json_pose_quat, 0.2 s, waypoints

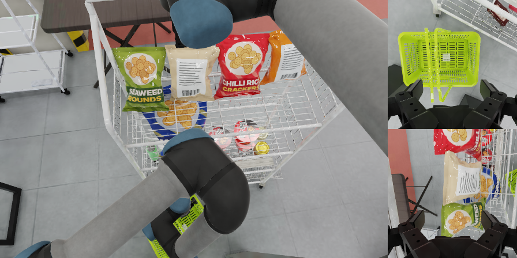R 626 -37 1219, 33 -2 -94, -94 6 -34, 85. L 295 26 477, 0 0 -100, 42 -91 0, 85. Camera 152 1 1651, 42 -7 -91, -15 -99 1
{"right": {"position": [0.626, -0.037, 1.219], "rotation": [0.117, -0.675, 0.718, -0.123], "gripper": 0.085}, "left": {"position": [0.295, 0.026, 0.477], "rotation": [0.000, 0.977, 0.215, 0.001], "gripper": 0.085}}

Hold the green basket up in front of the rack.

{"left": {"position": [0.271, 0.048, 0.417], "rotation": [0.000, 0.976, 0.216, 0.001]}}
